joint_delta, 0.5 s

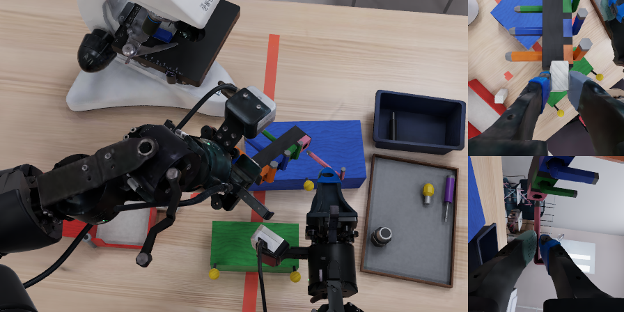R joints -9 29 -48 97 -80 -14 -47, 286 -87 184, 99 7 -9, 8 10 99, 5. L joints -51 -40 62 118 -64 29 72, 266 20 226, 29 -39 -87, -63 -76 13, 14. Camera 37 13 890, 35 3 -94, 9 -100 0

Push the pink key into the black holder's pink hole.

R504506501500504497496495 L498500502500498501497486
